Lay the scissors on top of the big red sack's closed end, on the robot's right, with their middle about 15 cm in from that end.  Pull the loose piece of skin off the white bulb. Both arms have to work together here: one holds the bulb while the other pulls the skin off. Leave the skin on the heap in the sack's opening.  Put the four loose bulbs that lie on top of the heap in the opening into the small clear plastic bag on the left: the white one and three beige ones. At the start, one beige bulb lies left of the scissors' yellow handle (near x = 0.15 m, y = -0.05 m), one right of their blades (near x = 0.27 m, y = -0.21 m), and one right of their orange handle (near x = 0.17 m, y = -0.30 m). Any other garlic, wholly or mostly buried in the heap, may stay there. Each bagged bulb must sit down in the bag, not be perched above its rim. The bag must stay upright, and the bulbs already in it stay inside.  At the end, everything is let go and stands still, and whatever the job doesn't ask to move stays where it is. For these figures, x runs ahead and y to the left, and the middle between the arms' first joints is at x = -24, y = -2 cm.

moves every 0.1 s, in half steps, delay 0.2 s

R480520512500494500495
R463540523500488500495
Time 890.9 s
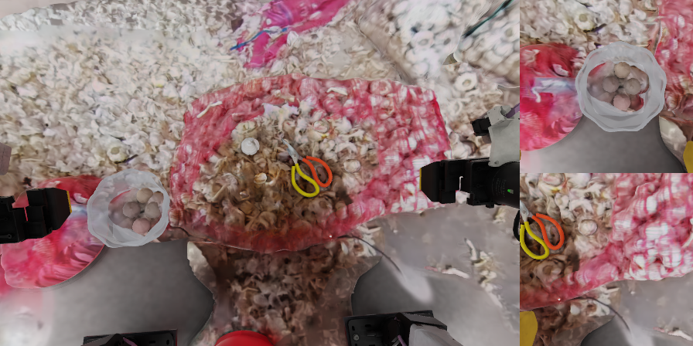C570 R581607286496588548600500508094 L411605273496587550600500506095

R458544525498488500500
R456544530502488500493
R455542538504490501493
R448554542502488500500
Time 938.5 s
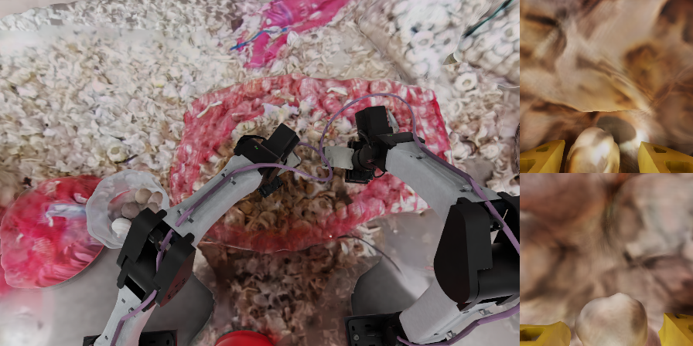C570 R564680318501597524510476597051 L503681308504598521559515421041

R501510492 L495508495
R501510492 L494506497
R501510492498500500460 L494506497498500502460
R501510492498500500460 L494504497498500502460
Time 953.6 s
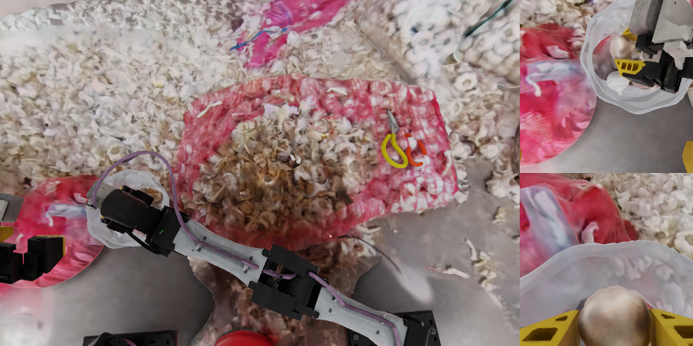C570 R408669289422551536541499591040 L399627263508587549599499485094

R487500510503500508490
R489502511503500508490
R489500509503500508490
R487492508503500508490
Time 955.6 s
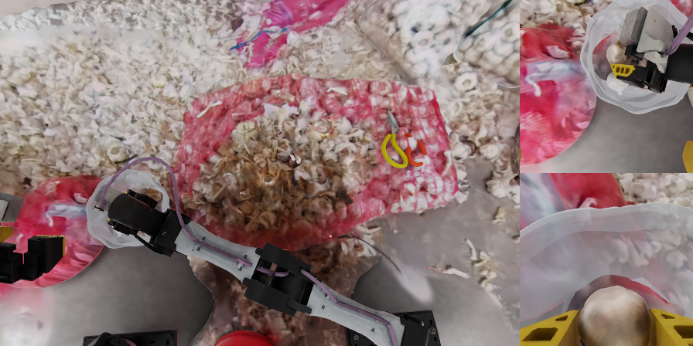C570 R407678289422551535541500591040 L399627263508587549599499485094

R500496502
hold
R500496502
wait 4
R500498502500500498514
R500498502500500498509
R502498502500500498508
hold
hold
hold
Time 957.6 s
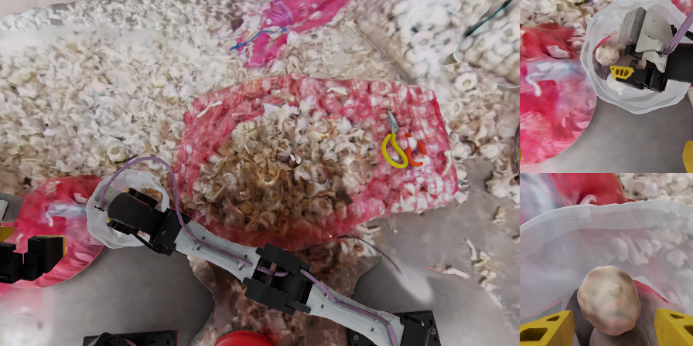C570 R407679289423553535541500591048 L399627263508587549599499485094

R494354511511500524506
R508358529514502518506
R528382544515502508500
R540408552514504500500
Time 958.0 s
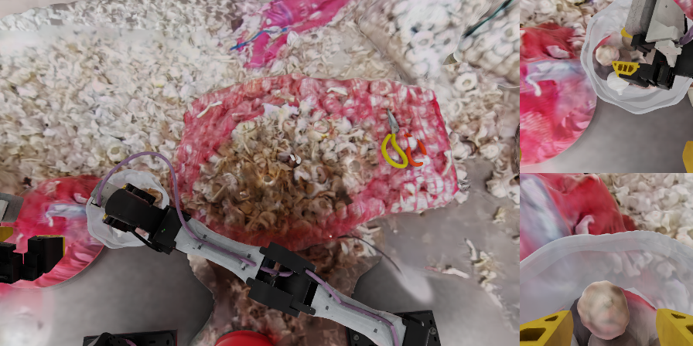C570 R408670291421549536542499591052 L399627263508587549599499485094

R552432561513506492507
R558448562512506487507
R563460561510506483500
R545460538510502489500
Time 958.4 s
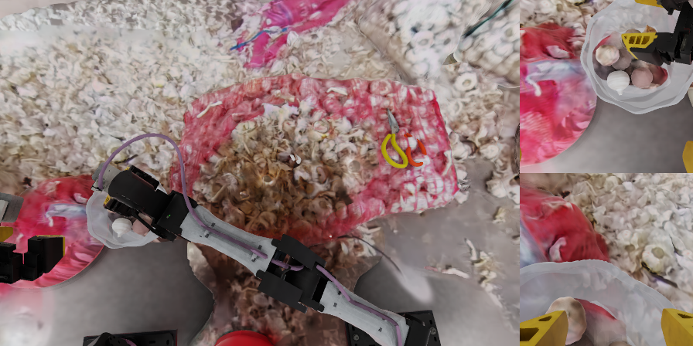C570 R414662300423549541544494590058 L399627263508587549599499485094

R548458537510502489507
R553454539510504487507
R560448546512504485500
R547444539511504491500
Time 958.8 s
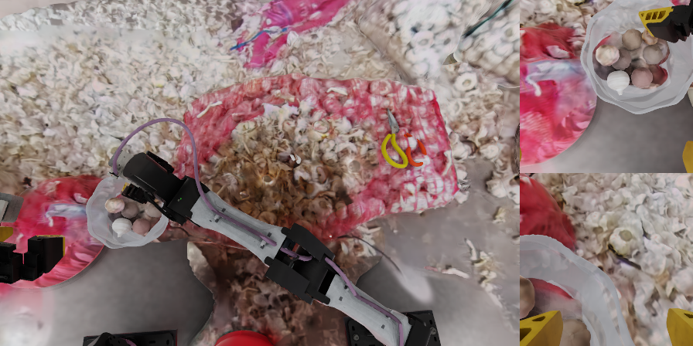C570 R422664308429555544545488588064 L399627263508587549599499485094

R555446542511504491500
R559450542510504487500
R569456545510504483500
R552452535510504489500
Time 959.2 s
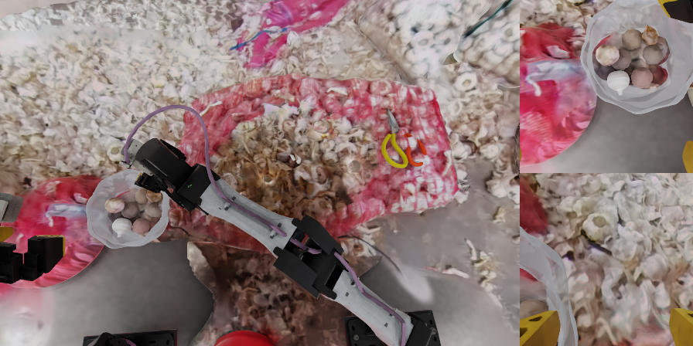C570 R430664315434559547545482587066 L399627263508587549599499485094

R558450536510504489500
R562450534508504487500
R572452538508504483500
R556452532508504489500
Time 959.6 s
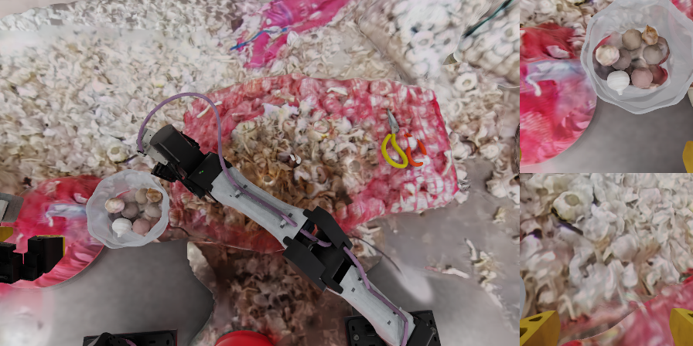C570 R439664322440564549545476586066 L399627263508587549599499485094

R564452533508504487500
R569454529508504485500
R579456531509502481500
R561454524508502487500
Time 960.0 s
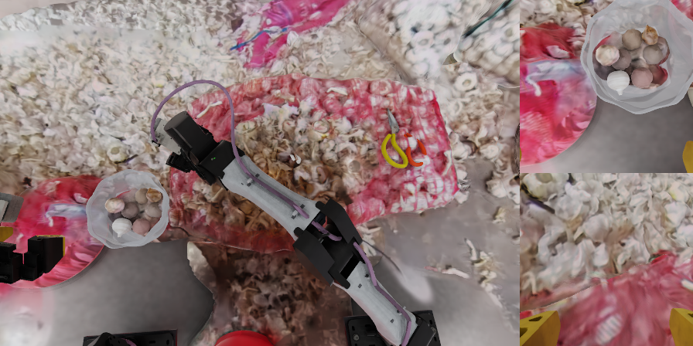C570 R449664328446568550544472585066 L399627263508587549599499485094

R565452525508502487500
R572452522506502487500
R582454523504502482500
R562452518506502487500
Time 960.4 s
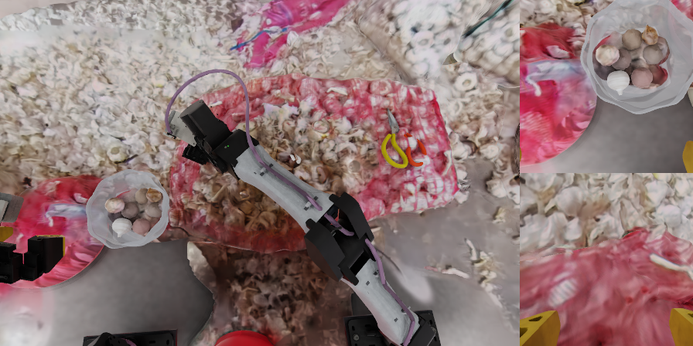C570 R459663333453572551543467584066 L399627263508587549599499485094

R566450519506502487500
R571452513506502485500
R585454513504500482500
R567454511506502487500
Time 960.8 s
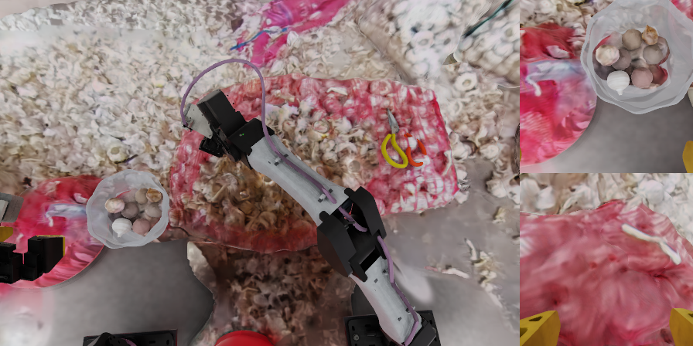C570 R470663338460575552541464584066 L399627263508587549599499485094

R571454513504502486500
R576458508502500484500
R586462505500500482500
R568462501500500486500
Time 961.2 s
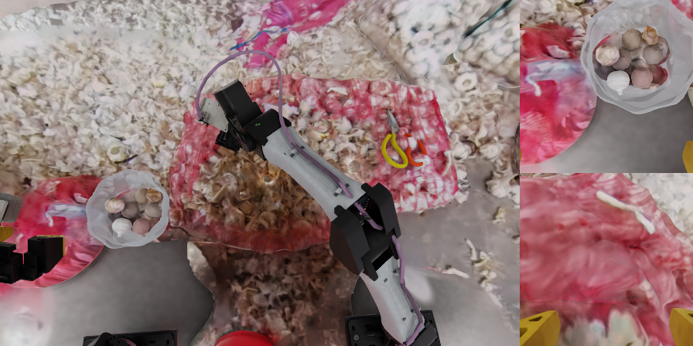C570 R481661341466578552538461584066 L399627263508587549599499485094

R572460502500500486500
R575462498500500484500
R586464493497498479500
R569464495498500484500
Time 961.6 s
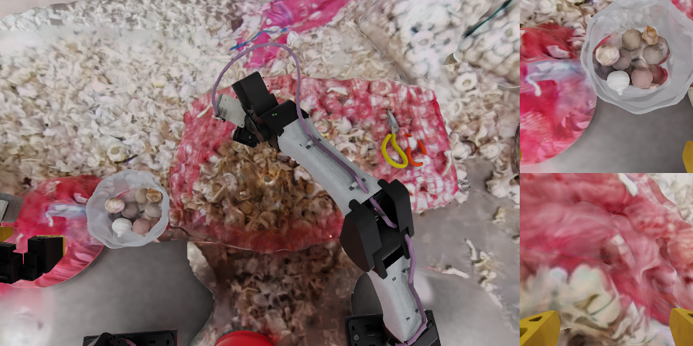C570 R492661343472582550536460584066 L399627263508587549599499485094

R573466494498500484500
R578468488498498482500
R589468486497498479500
R570464489498498486500
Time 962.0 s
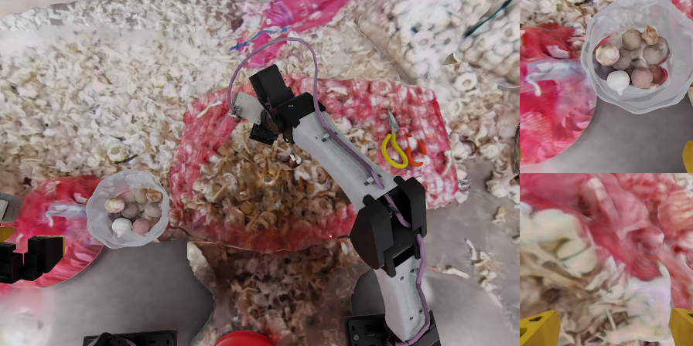C570 R504661344480585548532460586066 L399627263508587549599499485094

R572466487496498485500
R575472480492498485500
R588478473488496482500
R570476477492498485500
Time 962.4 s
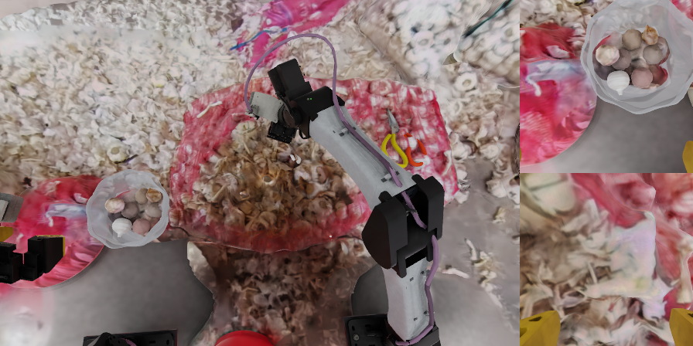C570 R516660344487589544528460587066 L399627263508587549599499485094

R570476475492498485500
R562476472492496487500
R562476470492496487500
R560474474493496489500
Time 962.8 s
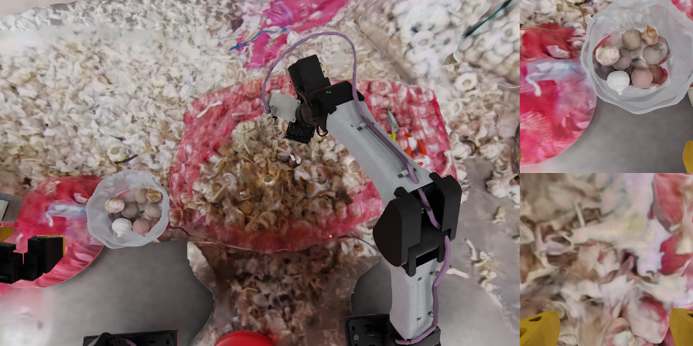C570 R527661343492591540526463589066 L399627263508587549599499485094

R552474477495498489500
R541474477495498491500
R531476478495498491500
R527476479497498494500
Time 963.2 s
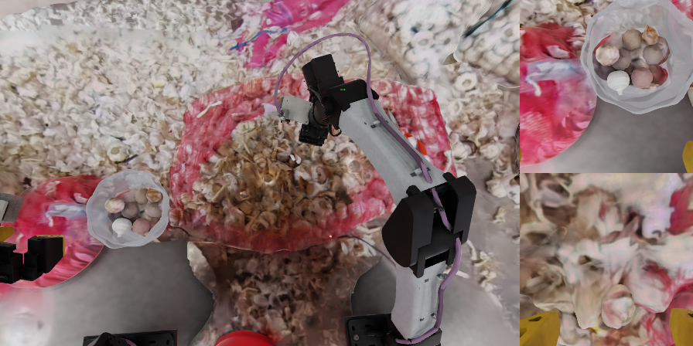C570 R535661341496593536523466591066 L399627263508587549599499485094

R527474479497498494500
R527474481497498494500
R527472481497500494500
R527472481499500494500
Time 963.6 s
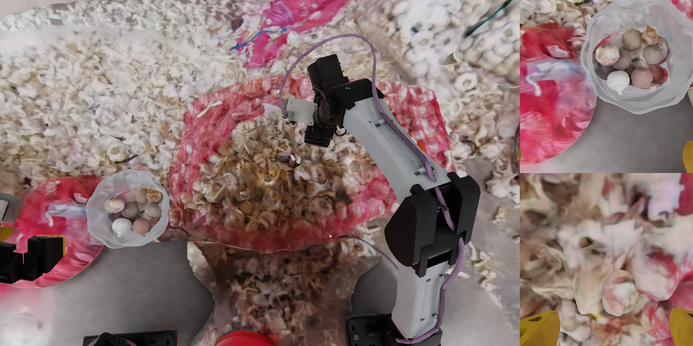C570 R538662340498594534521467592066 L399627263508587549599499485094

R520470483
R514470484
R508470485
R506472487
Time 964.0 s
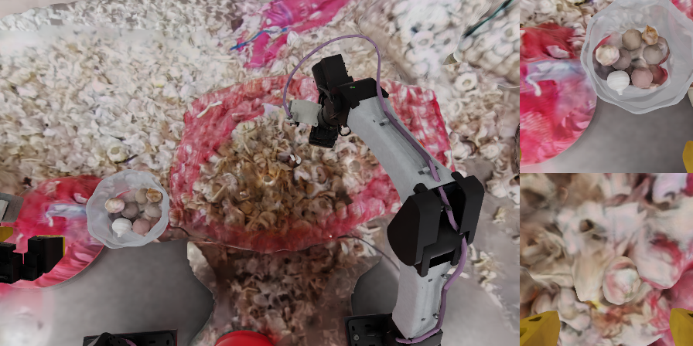C570 R541662340500595532521468593066 L399627263508587549599499485094

R506472487
R506472487
R506476489
R503484490
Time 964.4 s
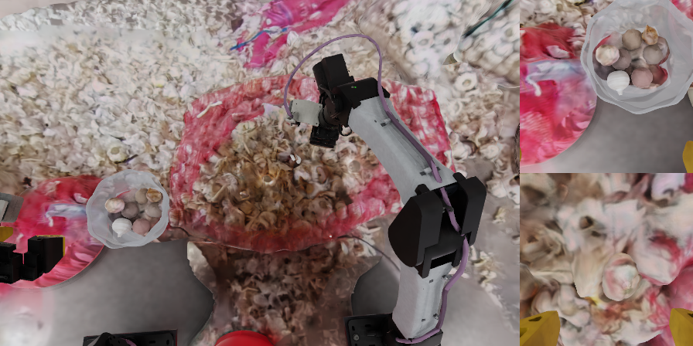C570 R541661339500595533521468592066 L399627263508587549599499485094

R501496494
R501506496
R500508498
R498508500
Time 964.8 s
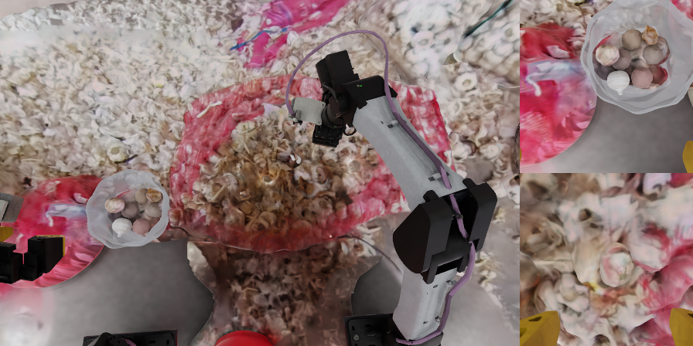C570 R542657338501594534521467592066 L399627263508587549599499485094

R498506500
R498506502
R500506502
R500506502
R498506502
R498506502
R498506502
R500504502
R500504502
R500504502
R500504502
R498504502
R498504502
R500532514
R501560524
R499556524
R501558520
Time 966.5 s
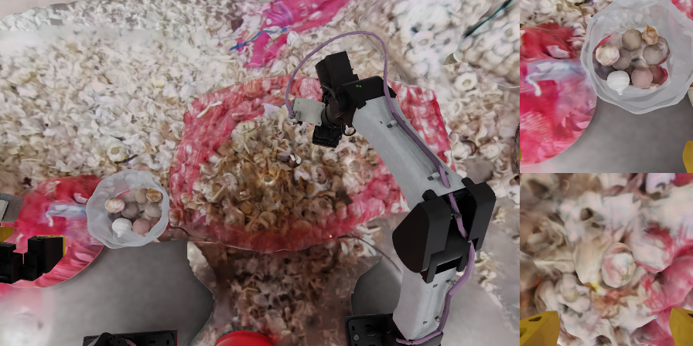C570 R542659339501594534520467592066 L399627263508587549599499485094

R503546523
R505542523
R507544523
R508544519
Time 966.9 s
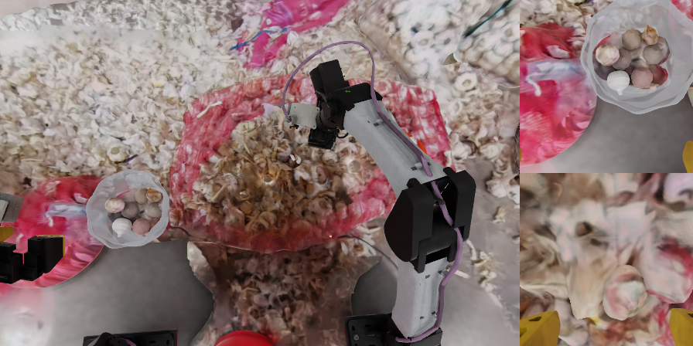C570 R541668341501594533520468593066 L399627263508587549599499485094

R506542517
R505528511
R505516507
R506508503500500500484
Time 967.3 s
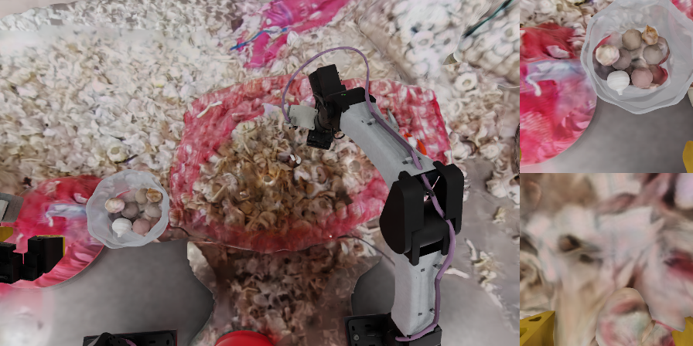C570 R542674344501594533520467592066 L399627263508587549599499485094

R506506503500500500484
R506506503500500500491
R506506501
R506508501
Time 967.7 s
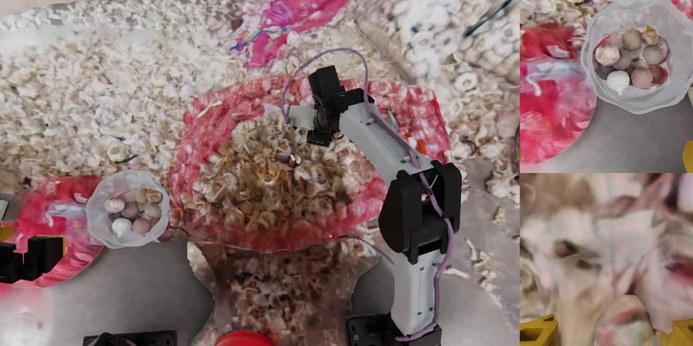C570 R542675345501594534520467592051 L399627263508587549599499485094

R504508499
R500506498
hold
R498502498498500502460
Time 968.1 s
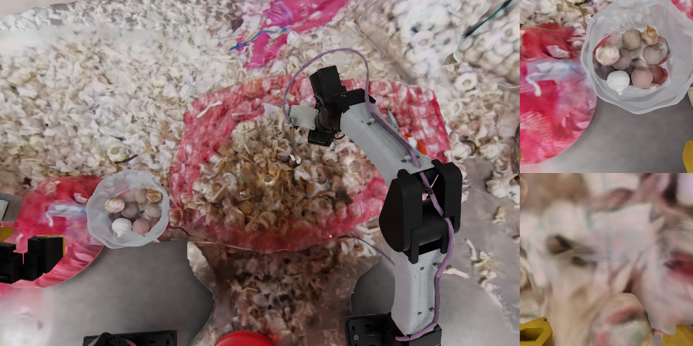C570 R542675345502594534520467592051 L399627263508587549599499485094

R498502498498500502460
R499502496498500502461
R497502494498500502461
R499502494498500502461
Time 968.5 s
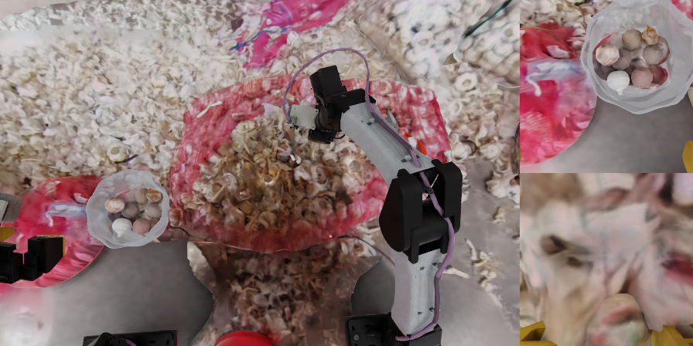C570 R543675345502594534520466592040 L399627263508587549599499485094

R499502494
R499502494
R498484488
R498466482
R498438471
R497410463
R497392459
R497374473508502501490
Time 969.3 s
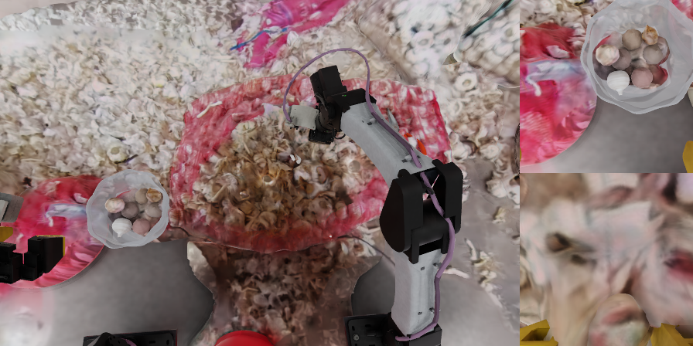C570 R543675343502595532520469593040 L399627263508587549599499485094

R495390489512502502490
R492412501514502502490
R491432507514500502490
R493440509514500502490
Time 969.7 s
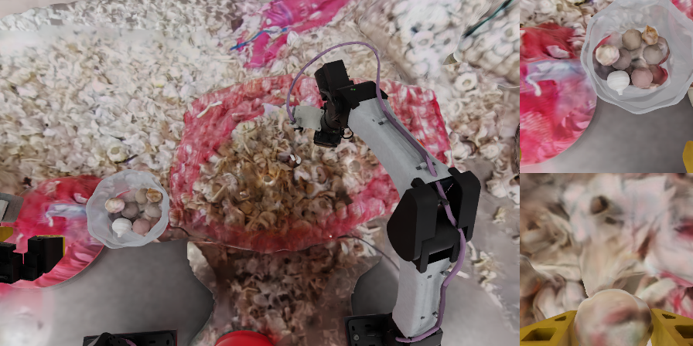C570 R544666338502596527520473594040 L399627263508587549599499485094

R492440513516502502490
R492440515518502504490
R492442515518500504490
R494452513514500502490
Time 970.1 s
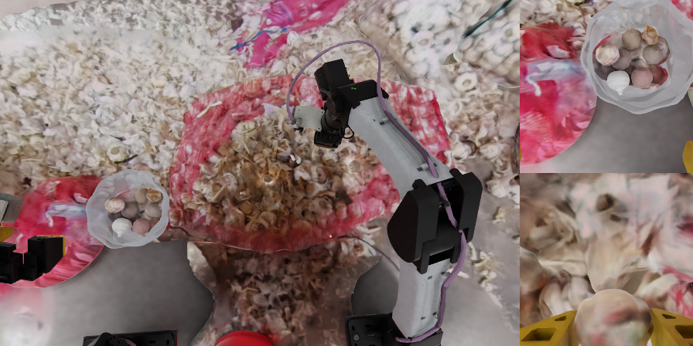C570 R544665337502596527520473594040 L399627263508587549599499485094

R498472512510500501490
R499496508
R502514500
R502514498
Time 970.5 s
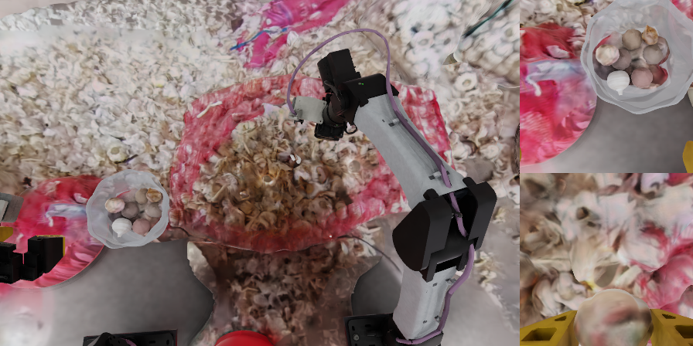C570 R543657339500594534520467592040 L399627263508587549599499485094

R502514498
R502516498
R503516496
R503514496
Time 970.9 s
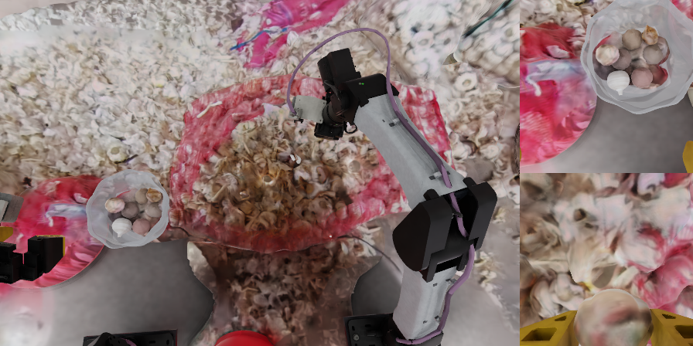C570 R542657339500594534520466592040 L399627263508587549599499485094

R502512498
R502508500
R502506500
R500506500
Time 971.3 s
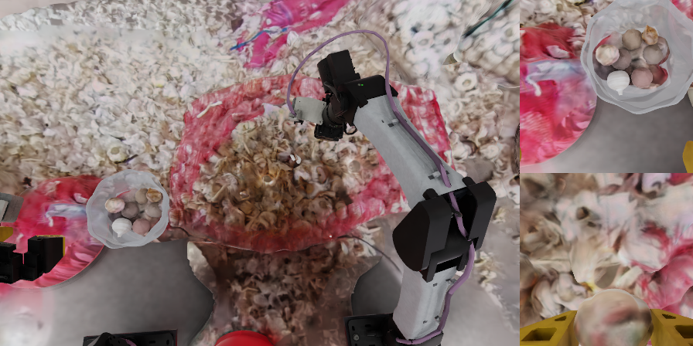C570 R543658339500594534520467592040 L399627263508587549599499485094

R500506500
R502506500
R500506500
R500506500
R500506500
R500504500
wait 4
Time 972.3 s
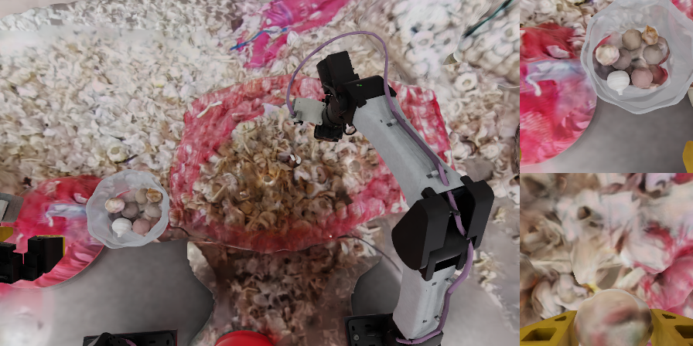C570 R543659339501594533520468592040 L399627263508587549599499485094

R471490506505502505490
R442484510511502511490
R432480513512502514490
R417476517516502516490
R414472523518504518490
R408472524519504521490
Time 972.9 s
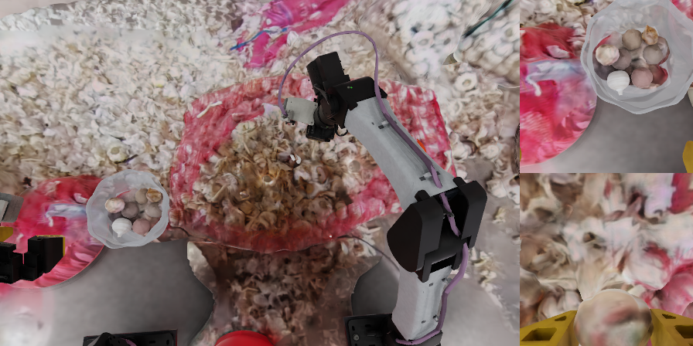C570 R536658339498593536521465591040 L399627263508587549599499485094

R429476521516504518490
R427478519516504518490
R421478520517504520490
R407476520519504525490
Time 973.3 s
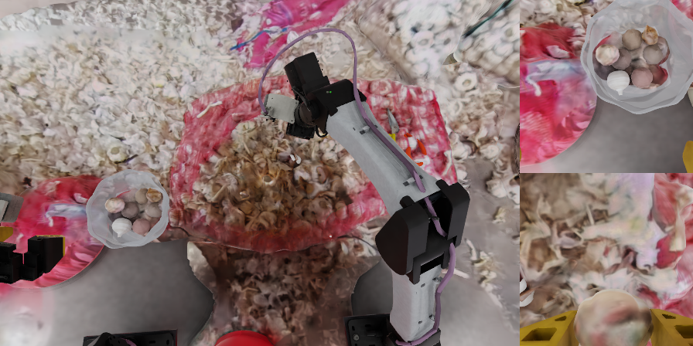C570 R524655340492590542523461589040 L399627263508587549599499485094

R423478518515504520490
R417478515515502522490
R415478515515504526490
R405478514514502528490
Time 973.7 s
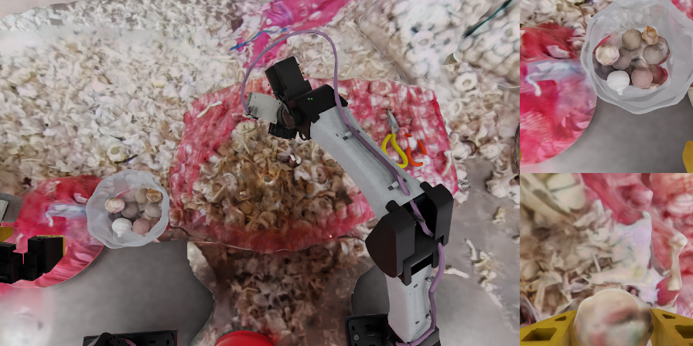C570 R512654341486587547527458587040 L399627263508587549599499485094

R422478514511502526490
R414478507511500526490
R411480502510502528490
R401482501512502530490
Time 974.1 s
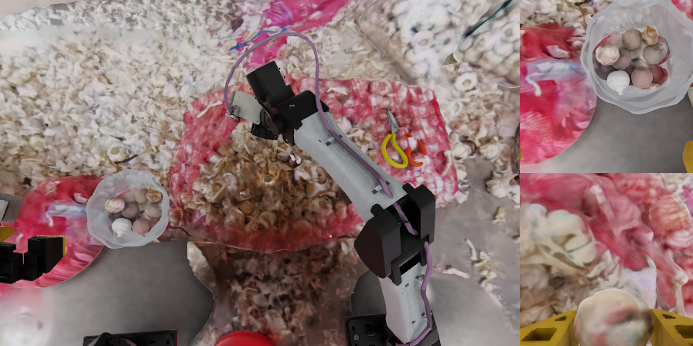C570 R501654341480584550531457585040 L399627263508587549599499485094

R415482503511500526490
R413482501508500527490
R411480498508500529490
R400478495508500531490
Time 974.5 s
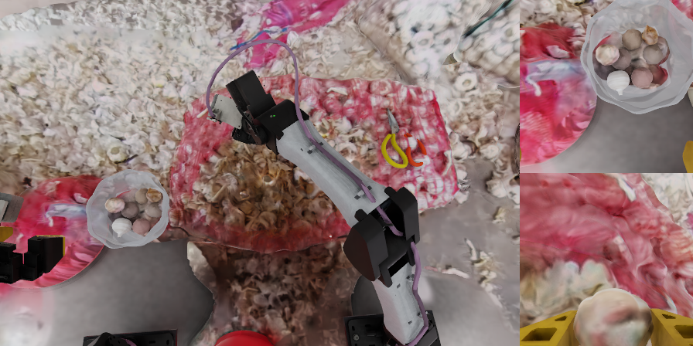C570 R489655339473581552534457584040 L399627263508587549599499485094

R421478500508500527490
R412480490506498527490
R411480486506498529490
R401480485506498531490
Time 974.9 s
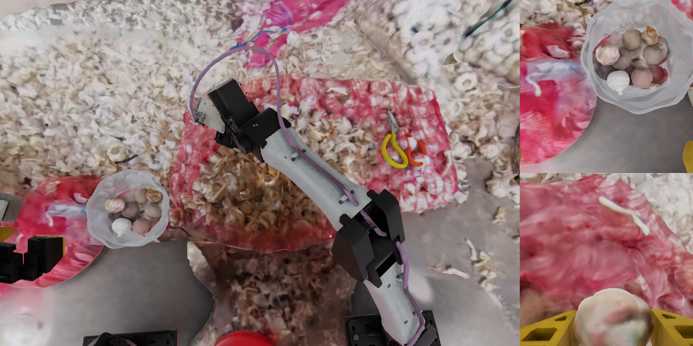C570 R478655337466578553538459583040 L399627263508587549599499485094

R417480489506498527490
R415480485504498529490
R414478481504498529490
R404476477506498533490
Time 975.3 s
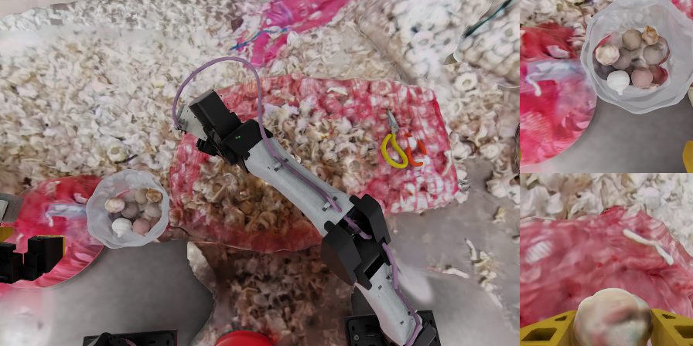C570 R467657333460575553540462584040 L399627263508587549599499485094

R419476483506498529490
R416478477504498529490
R415478475502498531490
R407478470502496533490
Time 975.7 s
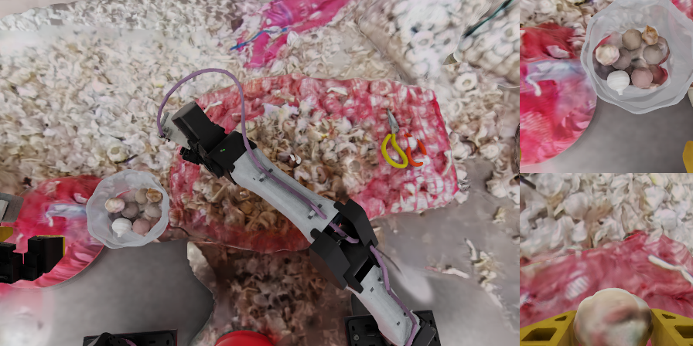C570 R456658328453571552542466584040 L399627263508587549599499485094

R425478476500496528490
R421476469500496528490
R420474467500496530490
R410472462499496534490
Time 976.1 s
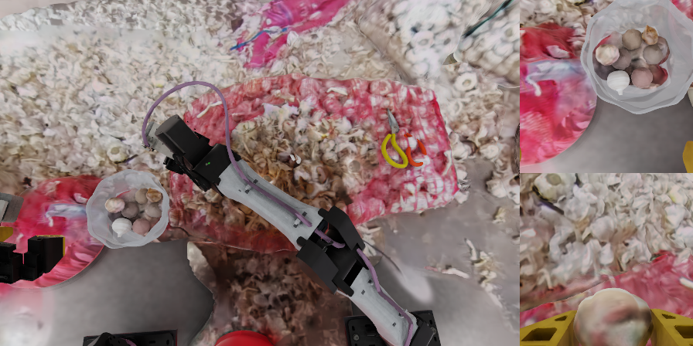C570 R446659323447568551544471585040 L399627263508587549599499485094

R426474468500496528490
R422474461500496530490
R423470459500496530490
R415466454499496534490
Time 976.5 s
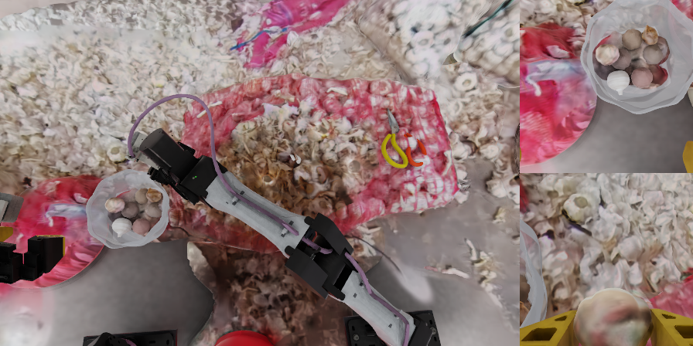C570 R436660316441565548545476586040 L399627263508587549599499485094

R430466465500496530490
R429466458498494530490
R427464454498494532490
R420460447495494536490
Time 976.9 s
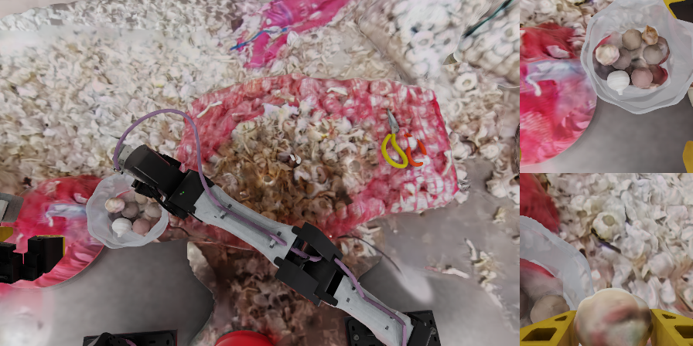C570 R427660308435561546545482588040 L399627263508587549599499485094

R435464457498494532490
R432468451496492532490
R430468446496492534490
R427472444495494536490
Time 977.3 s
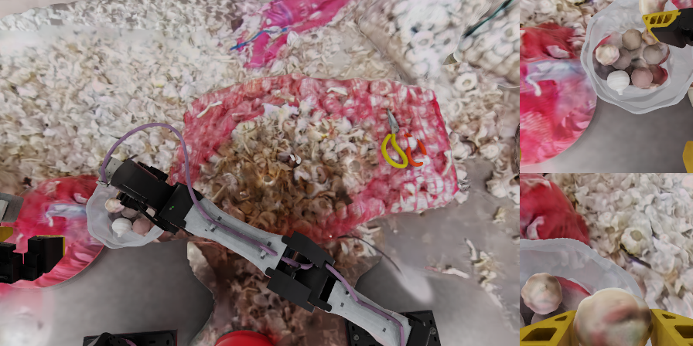C570 R419660301429556542544488589040 L399627263508587549599499485094

R434492449494494529490
R441504456495494524490
R459516476496496516490
R475524493497498510490
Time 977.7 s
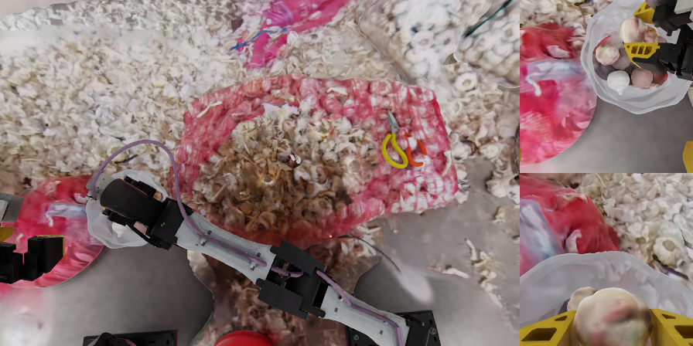C570 R411663292423551538542495590040 L399627263508587549599499485094

R482508500499500510490
R487504504499500508490
R487500506499500510490
R487500506501498508490
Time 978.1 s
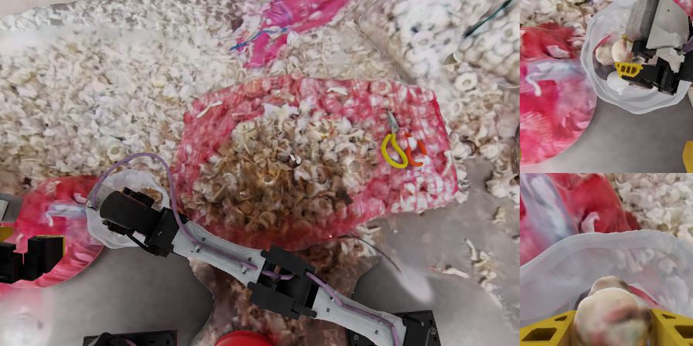C570 R408671288424554536541498591040 L399627263508587549599499485094

R491502505499498508490
R491502505499498506490
R491500505501498508490
R493500507501498506490
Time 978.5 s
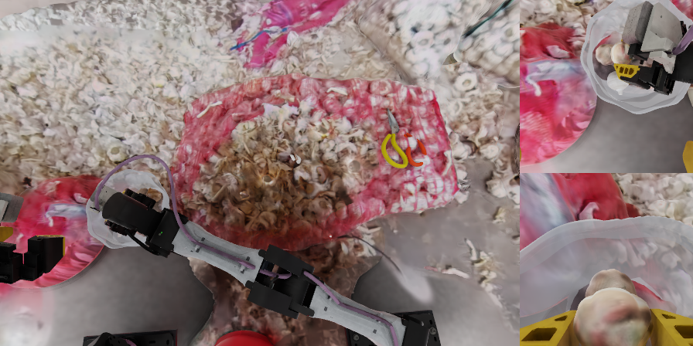C570 R408674288424554536541498591040 L399627263508587549599499485094

R493502507499498506490
R493506507
R493506507
R495504507
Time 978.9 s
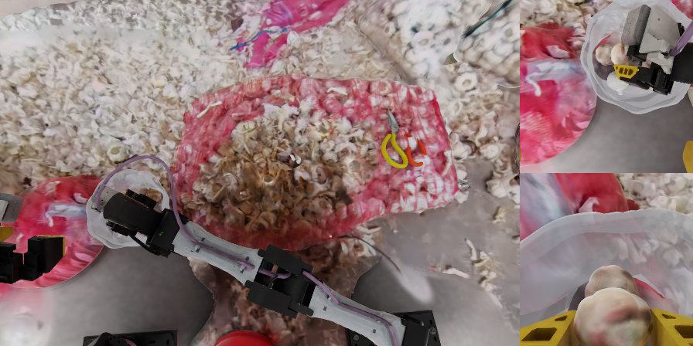C570 R408675288424555535541498591040 L399627263508587549599499485094

R495502507
R495504507
R495502507
R495502507
R495502505
R496500503
